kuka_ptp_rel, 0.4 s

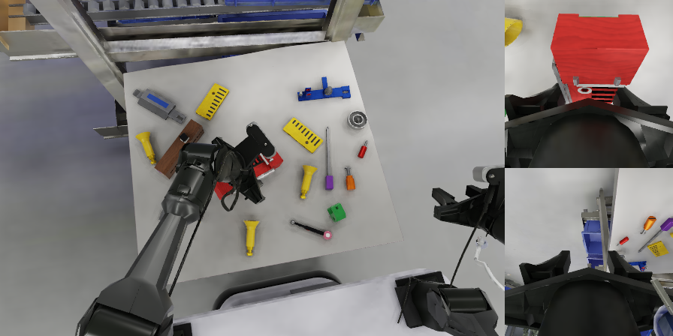R joints -12 46 -42 3 56 -5, 206 -325 146, 56 -6 -82, 10 99 0, 54. L joints -28 108 -82 -17 56 46, 344 52 56, 11 -34 -93, 91 40 -4, 55. Camera 161 84 750, 27 -6 -96, -19 -98 1

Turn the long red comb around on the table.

R: GRIP(52.6)
L: PTP_REL {A1 3.33, A2 -1.14, A3 6.58, A4 -12.75, A5 -2.02, A6 25.73}
L: GRIP(13.8)
